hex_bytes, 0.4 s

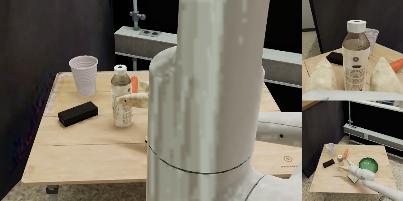R -61 604 953, -81 17 56, 57 -1 82, 100. Camera 737, 0 55 83, 100 0 0

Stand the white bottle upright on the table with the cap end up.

8D97FC615800800800551
